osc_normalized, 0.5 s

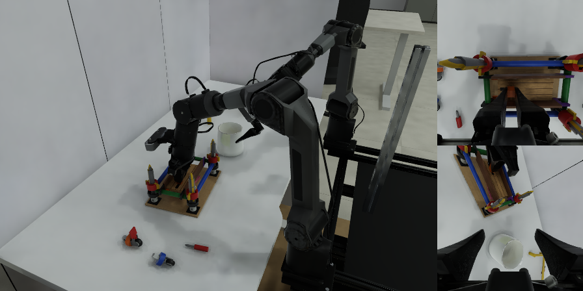R 294 29 144, 65 25 -72, 76 -29 58, 99. L 362 223 71, 18 2 -98, 11 -99 0, 14. Camera -31 842 643, 34 -77 -55, -91 -41 0

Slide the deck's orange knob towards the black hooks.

[0.000, 0.000, 0.000, 0.000, 0.000, 0.000, -1.00, -0.011, 0.097, 0.001, 0.000, 0.000, 0.000, 0.81]
